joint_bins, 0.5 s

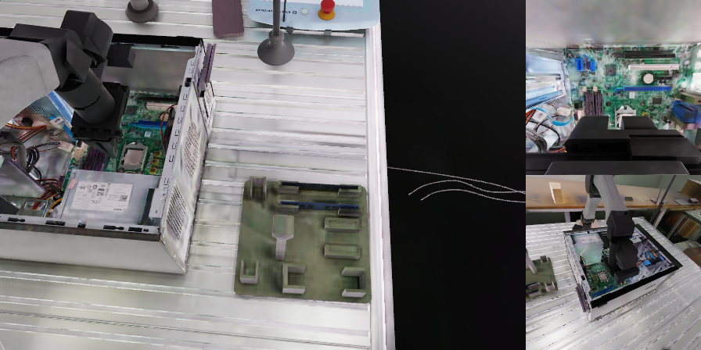R joints 30 123 102 -59 -1 -4, 356 207 55, 13 10 -99, 56 -83 -1, 0. Camera 255 -239 676, 34 30 -89, 64 -77 -2

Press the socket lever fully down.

128 130 123 134 128 128 0
